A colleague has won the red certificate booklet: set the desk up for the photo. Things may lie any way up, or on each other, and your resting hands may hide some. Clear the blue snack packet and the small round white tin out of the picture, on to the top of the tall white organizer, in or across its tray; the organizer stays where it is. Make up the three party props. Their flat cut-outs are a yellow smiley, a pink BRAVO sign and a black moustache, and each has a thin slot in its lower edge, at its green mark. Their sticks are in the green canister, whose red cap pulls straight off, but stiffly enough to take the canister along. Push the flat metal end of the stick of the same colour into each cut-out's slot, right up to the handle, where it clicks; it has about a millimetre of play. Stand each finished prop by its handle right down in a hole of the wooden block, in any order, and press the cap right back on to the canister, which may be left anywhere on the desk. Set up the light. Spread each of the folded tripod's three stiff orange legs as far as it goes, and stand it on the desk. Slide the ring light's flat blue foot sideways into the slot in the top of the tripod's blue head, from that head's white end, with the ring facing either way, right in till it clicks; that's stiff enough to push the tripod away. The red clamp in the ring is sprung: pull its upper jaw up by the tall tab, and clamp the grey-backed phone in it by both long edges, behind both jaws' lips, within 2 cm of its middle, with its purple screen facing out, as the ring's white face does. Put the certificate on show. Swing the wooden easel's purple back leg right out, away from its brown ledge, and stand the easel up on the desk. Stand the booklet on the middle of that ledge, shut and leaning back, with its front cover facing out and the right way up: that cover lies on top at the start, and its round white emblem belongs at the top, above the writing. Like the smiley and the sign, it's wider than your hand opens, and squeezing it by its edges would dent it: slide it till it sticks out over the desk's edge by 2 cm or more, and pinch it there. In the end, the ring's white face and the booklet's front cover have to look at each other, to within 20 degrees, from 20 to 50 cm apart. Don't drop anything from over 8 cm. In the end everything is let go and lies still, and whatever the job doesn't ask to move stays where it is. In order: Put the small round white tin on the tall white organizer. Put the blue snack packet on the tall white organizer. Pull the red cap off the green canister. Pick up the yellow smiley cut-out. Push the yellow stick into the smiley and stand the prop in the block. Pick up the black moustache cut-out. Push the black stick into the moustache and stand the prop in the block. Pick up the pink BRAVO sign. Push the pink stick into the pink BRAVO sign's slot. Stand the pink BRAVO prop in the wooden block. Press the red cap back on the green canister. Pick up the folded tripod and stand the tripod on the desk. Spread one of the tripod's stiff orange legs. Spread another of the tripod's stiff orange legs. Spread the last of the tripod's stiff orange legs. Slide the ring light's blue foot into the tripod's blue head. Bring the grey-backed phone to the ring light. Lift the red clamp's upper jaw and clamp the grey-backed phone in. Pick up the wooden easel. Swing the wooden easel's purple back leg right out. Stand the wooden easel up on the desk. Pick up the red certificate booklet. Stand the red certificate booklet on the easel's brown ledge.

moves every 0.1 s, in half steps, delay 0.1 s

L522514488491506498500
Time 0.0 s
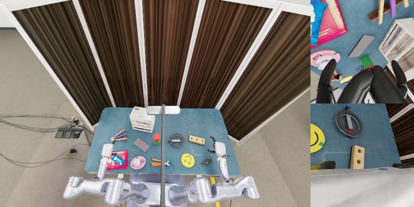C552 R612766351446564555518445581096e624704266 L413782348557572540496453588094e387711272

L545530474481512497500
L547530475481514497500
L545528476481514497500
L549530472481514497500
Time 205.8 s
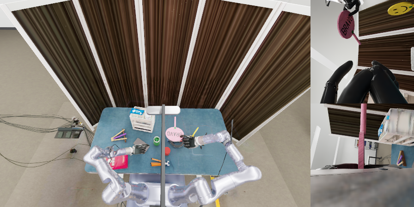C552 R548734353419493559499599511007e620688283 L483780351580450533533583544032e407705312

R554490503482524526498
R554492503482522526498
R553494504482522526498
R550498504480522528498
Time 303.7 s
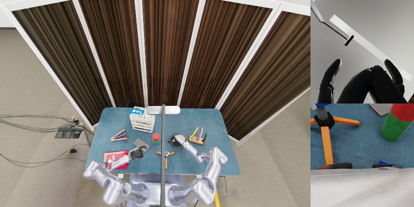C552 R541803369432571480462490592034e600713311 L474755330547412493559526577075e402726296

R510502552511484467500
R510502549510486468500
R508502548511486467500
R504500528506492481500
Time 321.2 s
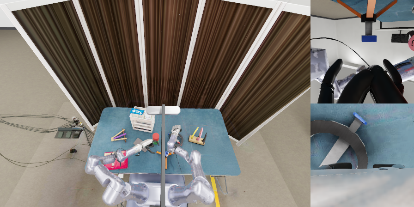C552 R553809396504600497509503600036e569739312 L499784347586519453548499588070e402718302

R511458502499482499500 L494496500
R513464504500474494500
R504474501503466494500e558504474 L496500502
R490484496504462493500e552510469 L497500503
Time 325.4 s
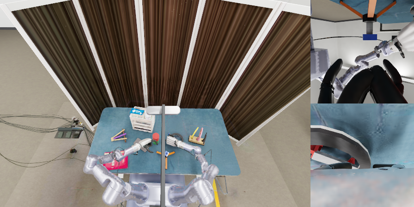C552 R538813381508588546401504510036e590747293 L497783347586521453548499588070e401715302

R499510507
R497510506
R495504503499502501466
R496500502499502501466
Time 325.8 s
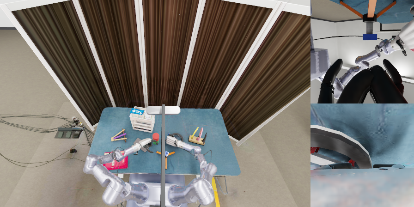C552 R538815382508588546401504510026e588747295 L497783347586521453548499588070e401715302

R499500501500500500488
R499500499500500500488
R499498499500500500488
hold
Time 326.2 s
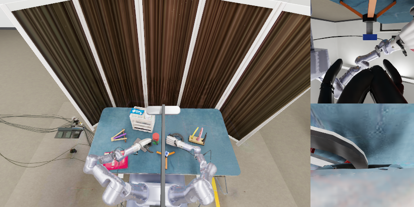C552 R537815382508588546401504511017e588747295 L497783347586521453548499588070e401715302

hold
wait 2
R499488501
R499476501
R501456501
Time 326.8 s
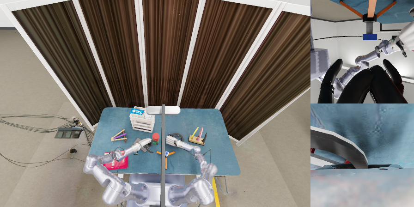C552 R537813382508589546401504511017e590746294 L497783347586521453548499588070e401715302

R504442498
R504432501
R504432501
R504460501
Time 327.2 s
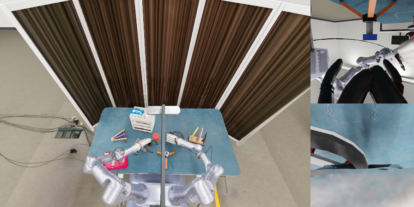C552 R537801382508589545401503511017e597742292 L497783347586521453548499588070e401715302

R504490501
hold
hold
hold
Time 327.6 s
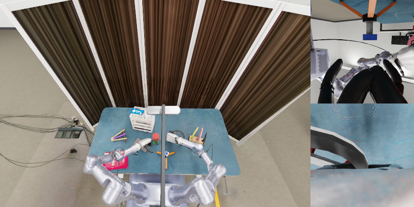C552 R537798382509588546401504511017e601739291 L497783347586521453548499588070e401716302

R510488474490504505490 L520516496495502490500
R520476448478508510490 L541530491489504482500
R526480453479508508490 L546532482492506485500
R529480459485508505490 L552532485494504486500
R529476453483508507490 L560538487491504484500
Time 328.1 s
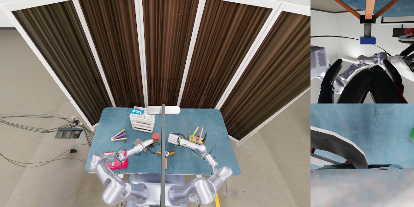C552 R540794374505594533401500515017e608734287 L503788347587510451549499587070e407722305

R534476453483508507490 L569542484489506485500
R543474455489506503490 L545524486497504492500
R549472458493504502490 L518508489
R553470459495506503490e525480445 L504500496
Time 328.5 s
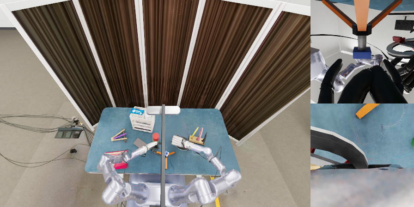C552 R548788364503597524402498520017e615727280 L513793345586501449551500586070e416730308

R534480474e514492461
R533484473506502500490
R540476461511502502490
R549476458513504504490
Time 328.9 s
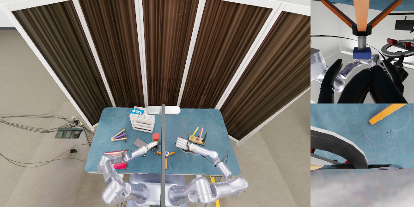C552 R556783357502597525403496522017e618725270 L513793345586501449551499586070e416730307

R534482468509502502490
R524484473509502502490
R523484475511500502490
R523488475511502502490
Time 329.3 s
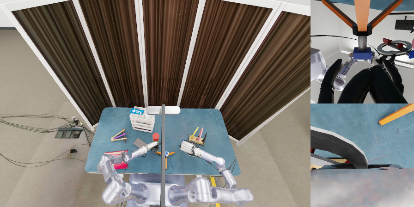C552 R563780351502594533403494523017e618726257 L513793345586500449551499586070e416730307

R517490481509502502490
R513492485506500503490
R511492488506500503490
R511494491506502503490
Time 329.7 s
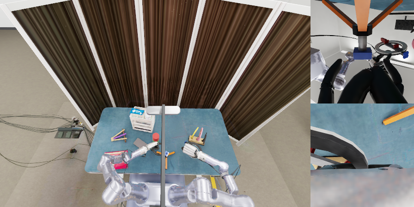C552 R566778347501592539403491523017e617727250 L513793345586500449551499586070e416730307

R511494491
R511494491504500501490
R510494492
R507496493504500501490
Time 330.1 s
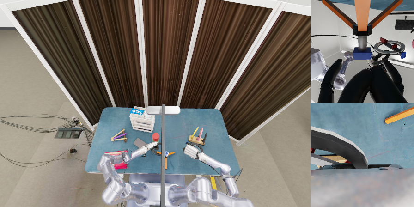C552 R568777345501591542403490523017e615728247 L513793345586500449551499586070e416730307

R503498497e492510490
hold
hold
hold
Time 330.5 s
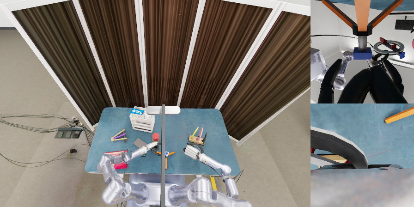C552 R569776344500590543403490522017e615729246 L513793345586500449551499586070e416731307

hold
L512502492
L523502486
L527498484
L515498492
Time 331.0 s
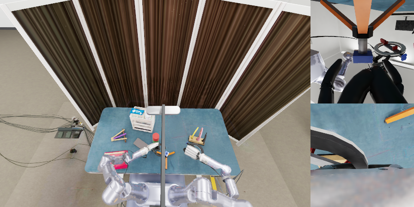C552 R569776344500590543403489522017e614729246 L516794343586501449551499586070e417732307

L511500494499500499500
L511500494
L514500494
L511500494
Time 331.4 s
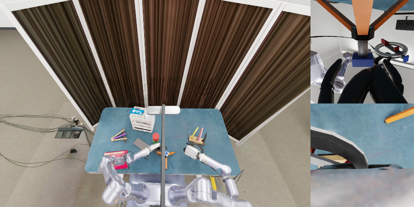C552 R569776344500590543403489522017e614729246 L519794342586501449551499586069e417733306

L511500494
L511500494
L511498494
L505500497499500499460
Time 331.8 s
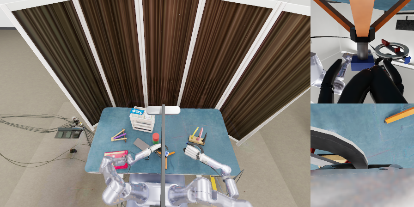C552 R569776344500590543403489522017e614729246 L521794340586501449551499586069e418734305

L503500500499500499460
L500502500501502501461
L500502500500502503468
L497502500499500501468
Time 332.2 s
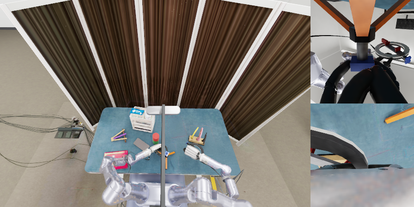C552 R569776344500590543403489522017e614729246 L522793340586499449551500586037e418735305

L497502500500500500468
hold
hold
hold
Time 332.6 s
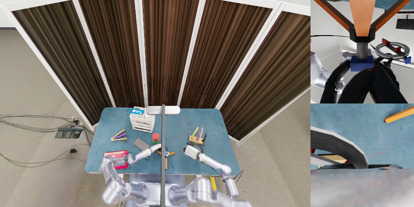C552 R569776344500590543403489522017e615728246 L522793340586499449551500586037e418734305

hold
R493496502488510508490 L495480503
R485492502477520517490 L492460506
R479490505477522517490 L472466528500488500490
R480492504477520517490 L454488545501478501490
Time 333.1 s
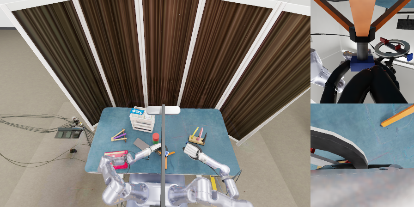C552 R567775344496594533407485533017e615727245 L520789341586500449551500586037e415732305

R482494502475520518490 L458512535500482500490
R482494505474522517490 L475520518499490499490
R483496504475522515490 L492524506
R485496502475520515490 L500520500
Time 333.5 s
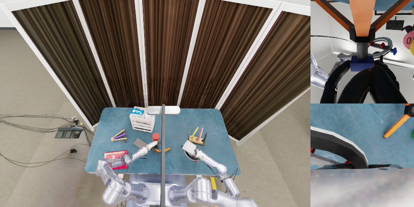C552 R563774345486598515416480551017e618721247 L513792347591501458542500591037e412733301

R486500501474520514490 L503508500
R487500502472520513490 L501504499
R487502502472522513490 L500504497
R489502501474522511490 L500504497
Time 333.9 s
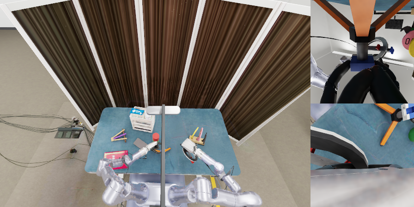C552 R560774345476597498428483567017e622713253 L513793347591500459541500591037e414734301

R489504498474520511490 L500504497
R490506499472522513490 L501504499
R490506499472522513490
R490506499474522511490
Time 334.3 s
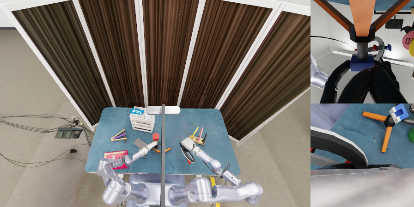C552 R557775345464592483442492581017e624703262 L514793347591500459541500591037e414734301

R489508498472522510490
R487508496472522510490e491444564
R489508498472522510490e485442565
R493508499476518506490
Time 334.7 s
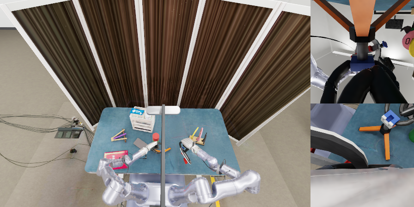C552 R555776344451583472457506590017e623694274 L514793347591500459541500591037e414734302

R490508496474522508490
R487508496472524510490
R486508498472524510490e461446567
R489508501473522506490
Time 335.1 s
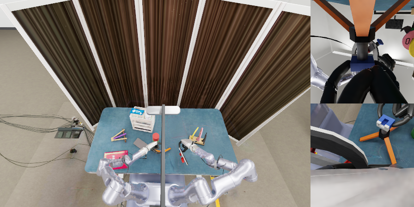C552 R552778343439571465473522594017e618685285 L514793347591500459541500591037e414734302

R490508502476520503490
R486508501476524506490
R486508501476524506490
R485508502476524506490
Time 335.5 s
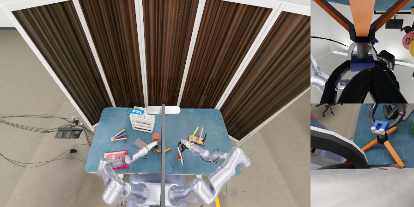C552 R549780343428560465488539591017e607674298 L514793347591500459541500591037e414734302

R480506504478524507490
R479506503478524507490
R476506503478524507490
R475506504478524507490
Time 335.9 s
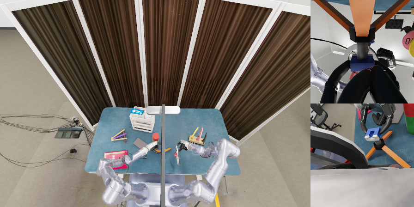C552 R545781344417549472504555584017e594668307 L514793347591500459541499591037e414734302

R472504507479526505490
R472502507481526507490
R471502509483524507490
R475502510486522506490
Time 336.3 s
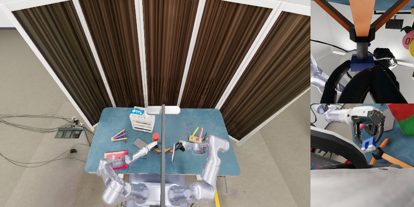C552 R539782346409539484517568572017e582665313 L514793347591500459541499591037e414734302

R479500508489516503490
R485500508492514503490
R486500506495510503490
R489500506495510503490
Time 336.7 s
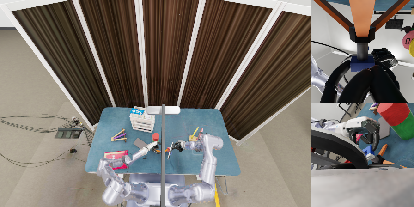C552 R534782348407535493523574564017e575665315 L514793347591500459541499591037e414734302

R489500506495510503490
R489500506493510502490
R490500505493508502490
R495500503
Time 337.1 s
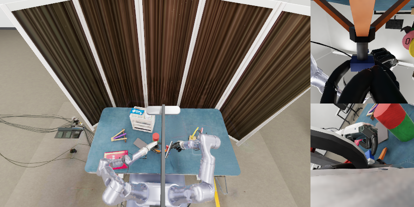C552 R532782349405532499526577558017e572665315 L514793347591500459541499591037e414734302

R500500500
hold
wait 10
R492500503
R486498506
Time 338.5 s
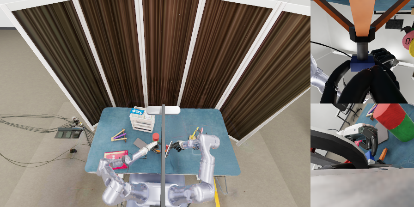C552 R531782349405532499526578557018e571665316 L514793347591500459541499591037e414734302

R483500507497498500490
R485500508
R486500506497500500490
R488500505
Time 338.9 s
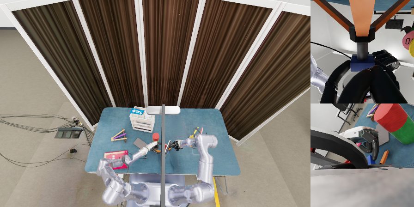C552 R528781351405532499526579556018e569665316 L514793347591500459541499591037e414734302

R489502503
R489502503
R489502506
R488500508e500504503
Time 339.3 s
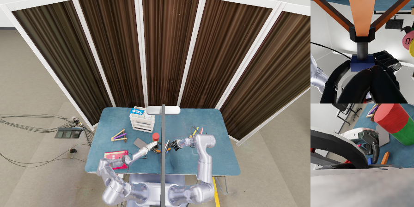C552 R526782351405532499526579555018e567665317 L514793347591500459541499591037e414734302

R490498505e506504503
R496498502
hold
R499498504
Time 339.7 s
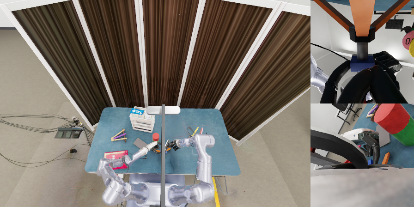C552 R525782352405532498526579555018e566666317 L514793347591500459541499591037e414734302

R499498504
R499498504
R499498504
R499498504
R499498504
R499498504
R499498504
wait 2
R489498506
R482500511
R484500509
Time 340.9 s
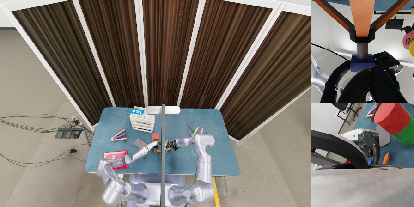C552 R524782352405532498526579555018e565666317 L514793347591500459541499591037e414734302

R488498508
R488498508
R485498508
R485498508
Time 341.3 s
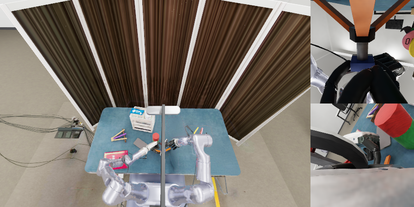C552 R522782353405533498526579555018e563666318 L514793347591500459541499591037e414734302

R485498508e500506503
R488498508e503504503
R493498505503494500490
R497498503
